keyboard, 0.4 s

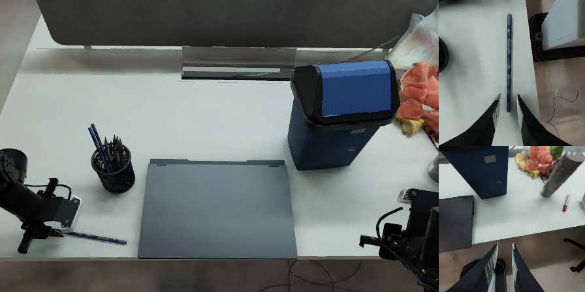R 349 657 266, 13 74 65, 98 -1 -19, 24. L -336 828 339, 34 94 -5, -15 1 -99, 28. Camera 856, 2 82 57, 100 -3 0

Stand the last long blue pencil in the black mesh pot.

L> d3 f12
